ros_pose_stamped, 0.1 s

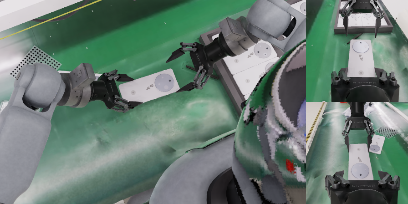R 344 -74 116, 11 76 -64, 99 -14 0, 89. L 353 28 92, -6 -71 -70, -100 8 0, 71. Camera 30 125 1012, 28 -13 -95, -41 -91 0
right_pose: {position: {x: 0.3436, y: -0.0744, z: 0.1157}, orientation: {x: -0.683, y: -0.596, z: -0.319, w: 0.276}}
right_gripper: {position: 0.0894}
left_pose: {position: {x: 0.3533, y: 0.0281, z: 0.0918}, orientation: {x: 0.624, y: -0.679, z: 0.262, w: 0.286}}
left_gripper: {position: 0.0711}

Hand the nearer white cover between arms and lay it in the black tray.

right_pose: {position: {x: 0.3465, y: -0.0643, z: 0.1129}, orientation: {x: -0.679, y: -0.600, z: -0.318, w: 0.279}}
right_gripper: {position: 0.0887}
left_pose: {position: {x: 0.3578, y: 0.0255, z: 0.0945}, orientation: {x: 0.611, y: -0.689, z: 0.260, w: 0.292}}
left_gripper: {position: 0.0603}
